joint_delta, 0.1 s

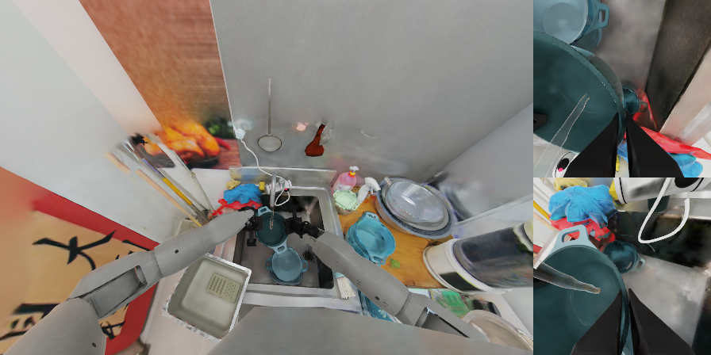R joints -6 -33 47 96 -55 -26 -16, 486 -43 280, 55 45 -71, 38 -89 -27, 10. L joints 27 42 -65 -98 -66 -33 61, 450 119 287, 12 -10 -99, 0 99 -10, 9. Torso joints -132. Base. Camera 161 57 1092, 62 0 -79, 1 -100 0

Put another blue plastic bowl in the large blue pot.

R500500500500500500500490 L500500500500500499500494 B500500500
